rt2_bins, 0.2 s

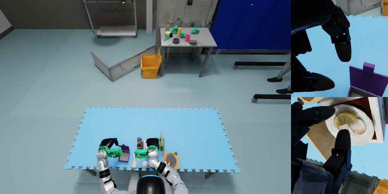R 340 -9 133, 6 -6 -100, 97 24 5, 27, tips -3 66 134, -3 99 132, -43 38 56. L 322 245 182, 2 -21 -98, -97 23 -6, 32, tips 10 -67 133, 8 -103 134, -38 -38 66. Camera -45 6 1182, 64 2 -77, -1 -100 -3

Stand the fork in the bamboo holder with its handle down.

0 127 128 134 128 127 128 173 128 128 128 128 128 128 128 128 128 128 126 133 126 128 128 157 128 128 128 128 128 128 128 128 128
